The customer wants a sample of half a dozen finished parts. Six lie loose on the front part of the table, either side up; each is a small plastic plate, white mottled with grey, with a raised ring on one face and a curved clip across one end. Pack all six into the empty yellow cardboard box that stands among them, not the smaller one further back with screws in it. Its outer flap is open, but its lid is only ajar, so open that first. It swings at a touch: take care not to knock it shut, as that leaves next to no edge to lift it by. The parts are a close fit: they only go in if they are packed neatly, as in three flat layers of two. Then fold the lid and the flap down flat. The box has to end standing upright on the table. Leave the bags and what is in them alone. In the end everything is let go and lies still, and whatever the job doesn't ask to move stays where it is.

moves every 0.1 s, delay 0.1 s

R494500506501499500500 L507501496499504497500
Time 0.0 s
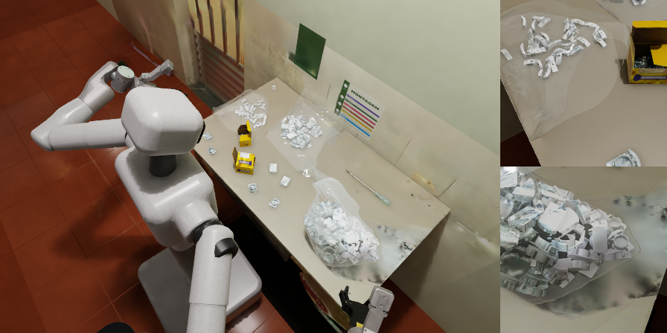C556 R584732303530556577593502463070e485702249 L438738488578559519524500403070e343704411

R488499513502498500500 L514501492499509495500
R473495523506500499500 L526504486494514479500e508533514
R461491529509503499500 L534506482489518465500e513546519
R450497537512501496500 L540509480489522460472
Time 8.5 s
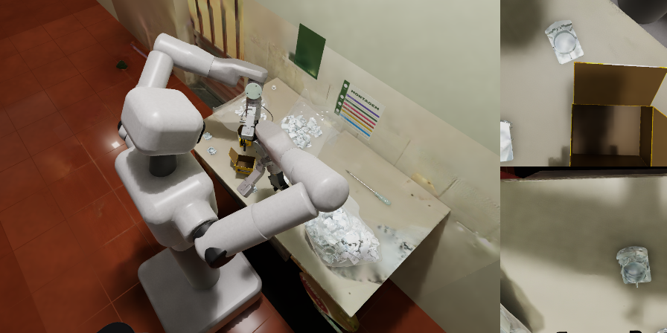C556 R533754394521597489439522576042e544650337 L509756442497594466400500509042e437667473

L547525502500494500500
L542526502500495499500
L528521502500497499500
L517514501500498499500
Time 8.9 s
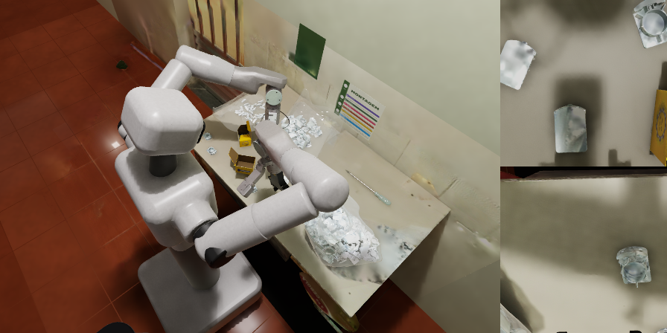C556 R533754394521597489439522576042e544650337 L527765444500594467400501502042e452674469

L508506501
L503502500e504498496
Le503497497
hold
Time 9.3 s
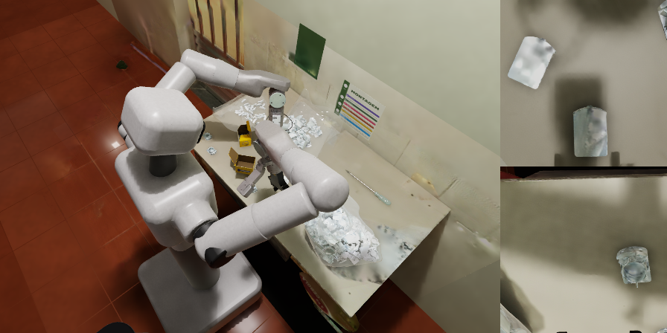C556 R533754394521597489439522576042e544650337 L530767444501594466400502500042e456676467

hold
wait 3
L500505496
L500510492
L499520486499500502500
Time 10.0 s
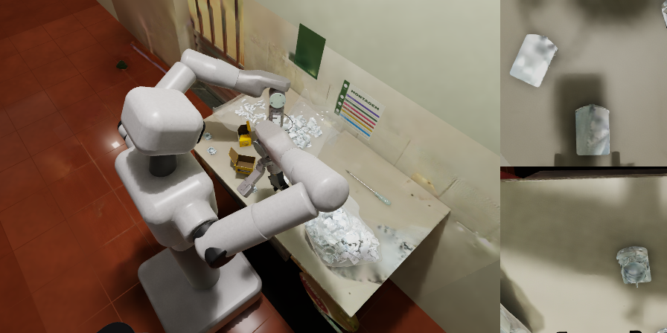C556 R533754394521597489439522576042e544650337 L531769443502594467400502500042e457676466

L499526483
L499526486
L498521490
L498515493
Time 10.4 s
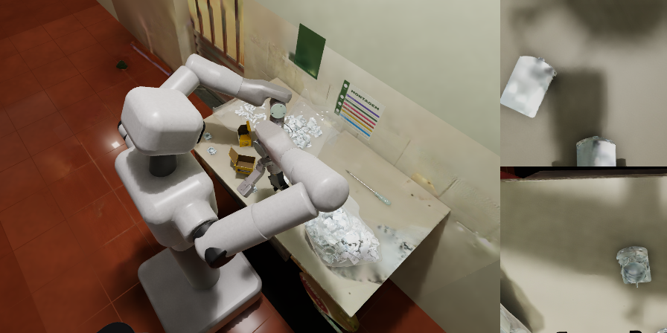C556 R533754394521597489439522576042e544650337 L531777438501594466400501500042e459680465

L498511495
L498507497500501501475
L498505499500501501475
L499502500500500501482
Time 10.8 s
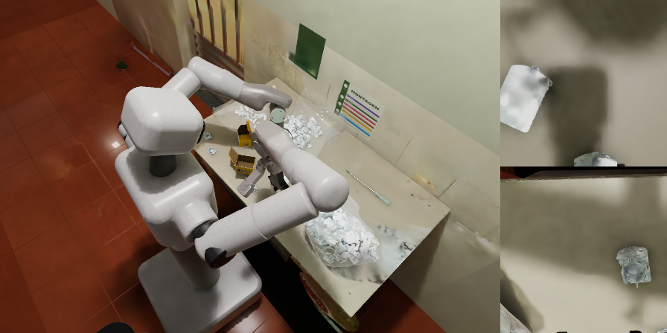C556 R533754394521597489439522576042e544650337 L531780436500594466400500500032e461681465

L499501500500500500490
L499501500500500500490
L499501500500500500490
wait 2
L499494500
L499487500
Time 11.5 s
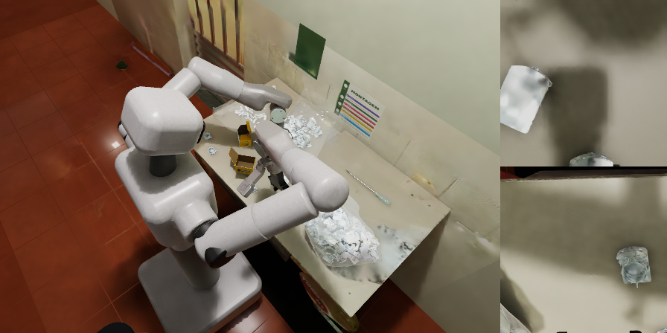C556 R533754394521597489439522576042e544650337 L530780436500594466400500501028e460681465

R502501505500498501500e491489507 L491474502500502497490
R503503510501496502500e490489510 L484464503499503494490
R511506521502493502500 L475456506498504489490
R513511529502491505500 L469453508498505486490
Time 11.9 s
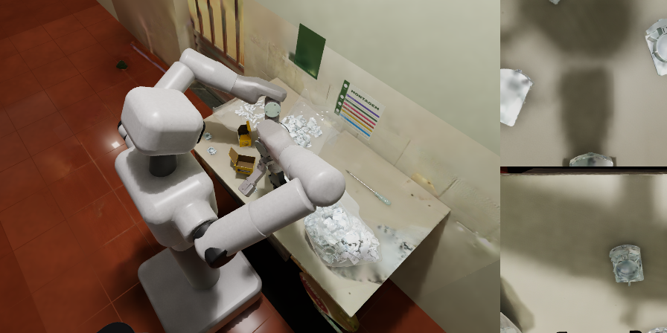C556 R533755397519598491435519574042e542648339 L525771437503594465400505504028e451675469

R514515534503490506500 L464453509498506483490e424485527
R514517536504489506500 L463455509498506482490e418497523
R513516535503487507500 L463466509497505483490
R512515534502486508500 L464477513497505485490
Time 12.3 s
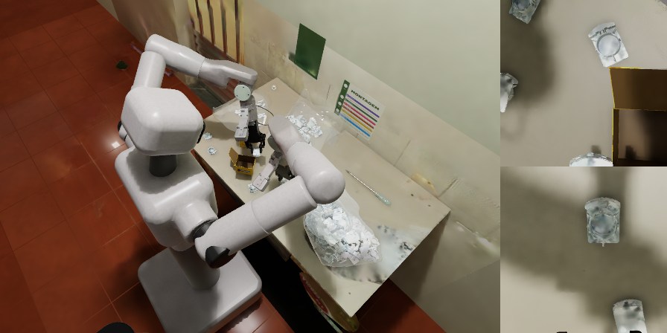C556 R540761412511599498421509560042e544656345 L509753441523590462406530513028e421670478

R511513530501487507500e510533514 L473488511498503490490
R509512527501489506500e508533513 L483492508499501494490
R504511518501494505500 L493495503
R502508511501497504500 L498497501e495507501
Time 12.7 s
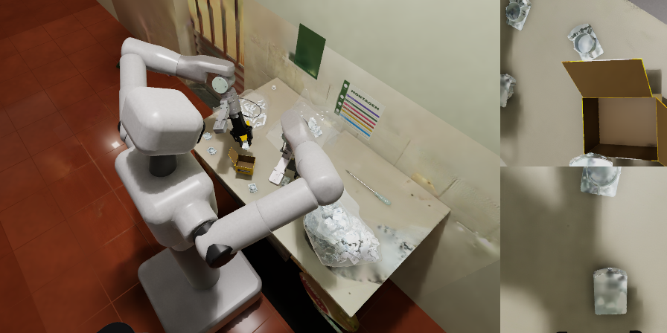C556 R544765422503600501412502547042e547665350 L500750444531586460409539515028e405674479

R500503506 Le499505501
R500501503 L501498500
R498501501
hold
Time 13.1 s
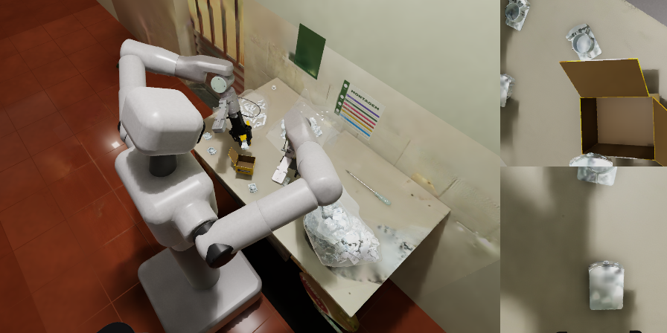C556 R544765423501600501411500546042e547668351 L500750444531586460409539516028e404675479

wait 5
R498506500 L501505497
R495512499499499500500 L502511495
R492522497 L503524488
R490529495498499501500 L503534483
R492528494 L501538482499501501490
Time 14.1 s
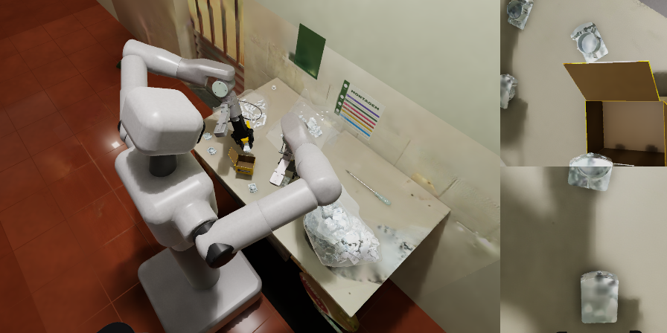C556 R541772423501600501411500545042e547672352 L503757441532586461410541515028e407677480

R496524496 L501536484e513517504
R500517498e503515500 L500530490e510517504
R501512498e503512499 L500523492
R500507500500501501475 L501516497
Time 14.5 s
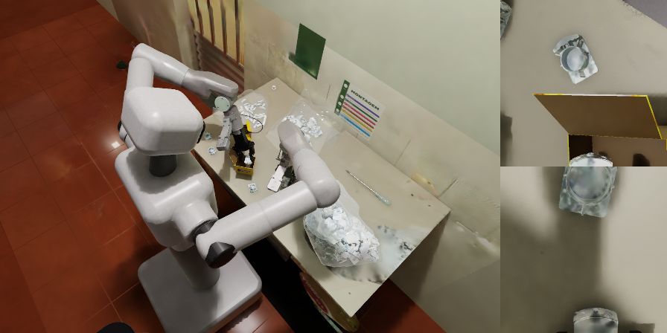C556 R540780422500600499410500544042e548676354 L504768437532586460410541516028e411681481

R502503500500501500475 L500512498
R502501500500500500482 L499508500500500500514
R501500500500500500489 L499505500500500500506
R501500500500500500489 L499502500
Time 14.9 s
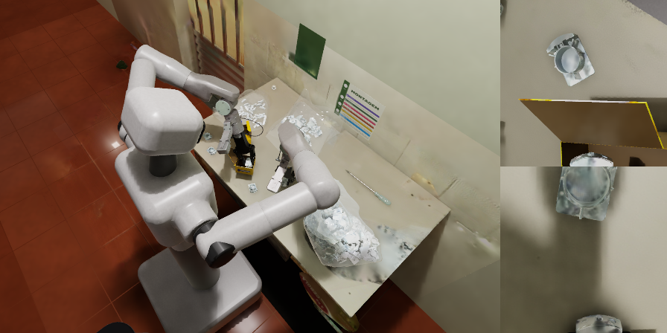C556 R540781422500600499410500544028e548678354 L504771437532586460410541516036e413682481

R501500500500500500489 L499502500
L499502500
L499502500
hold
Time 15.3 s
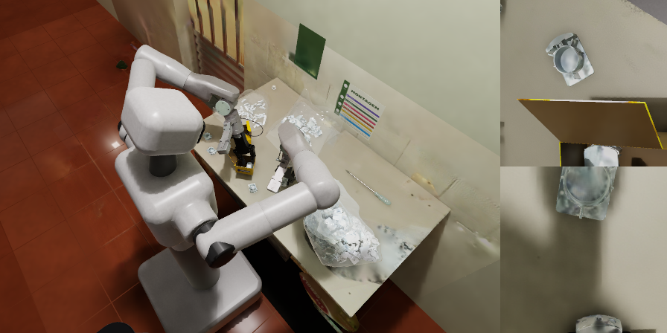C556 R540781422500600499410500544028e548678353 L504771437532586460410541516034e413682481

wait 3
R501493499 L499495500
R501487499 L499490499
R496474503501499501490 L499476500
R489464507502497502490 L500463502500499500500
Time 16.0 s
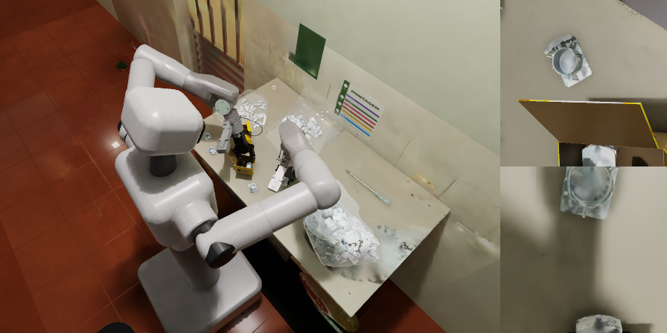C556 R540777422499600499410500544028e548676353 L503769437531586459410540515034e411682481

R478461514504494506490 L493459511501495501500
R469463519505492509490e499493499 L484461519501491503500e465502497
R461465521506492511490e500498500 L472473530499485505500e452513494
R458466521507493512490 L465484537497481505500
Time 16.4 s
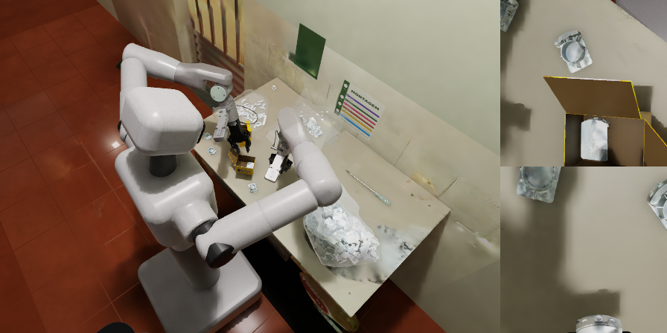C556 R529763427489599503407489536028e547671352 L497756442530588462407535507034e401681479

R455471520506492513490 L459499543495478505500
R453473520505490513490 L459507545494477504500
R457481520504491512490 L456517546495477506500
R462489518503492511490e496518516 L455521547498477506500
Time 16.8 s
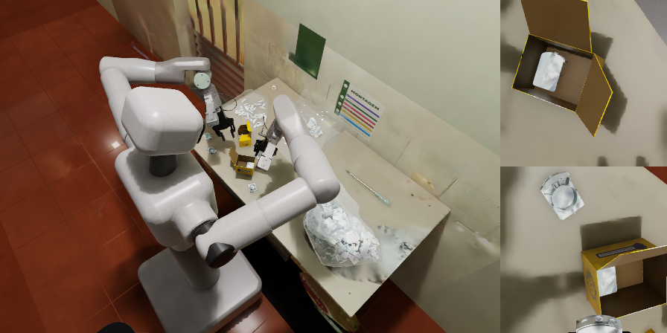C556 R510751435468594508408467522028e546672355 L478757461534588467407526473034e379690472

R473496513502495507490e497516512 L454521546498478508508
R481498509501497505490 L453520544497479510508
R491499504 L456516539497481511506
R496499501 L459513533496482512500e490497492
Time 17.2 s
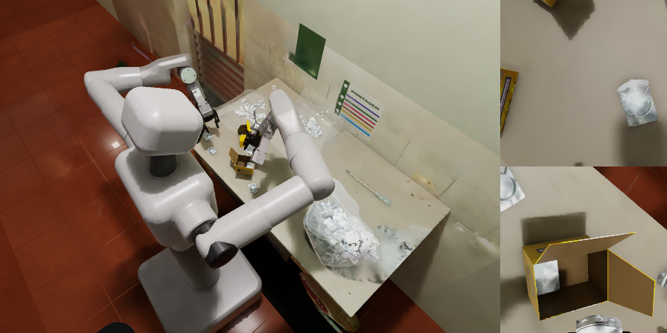C556 R502750439461592508410460517028e545676359 L461764476531591473415515450040e368696465

R499500500 L473508523497488508500e495492496
L482508515498493505500
L492504505499497502500
L498500502
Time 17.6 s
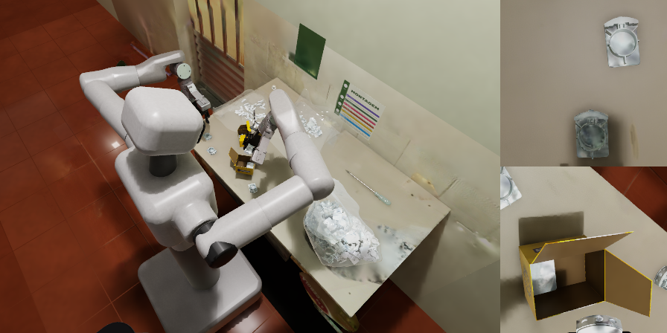C556 R502750439461592508410460517028e545676359 L451768485526593474422504437041e366695463

hold
hold
R497505500 L502504497
R495511500 L504509494500500502500
R490524501 L507518489499500504500
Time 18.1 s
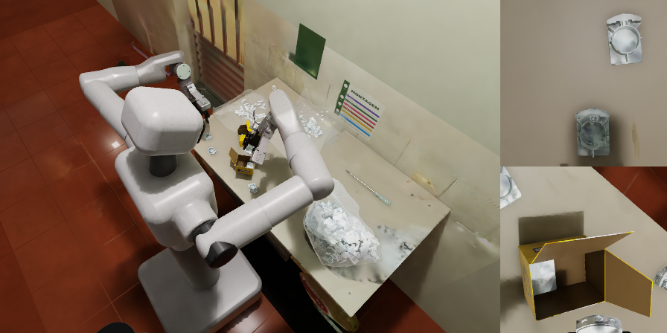C556 R501751439461592508410460516028e545678359 L452769485526593475423504436041e366695464

R486534501 L509524487499501504500
R484537499 L507524487499501503500
R485535499499499502490 L505521490
R490528500 L503515493
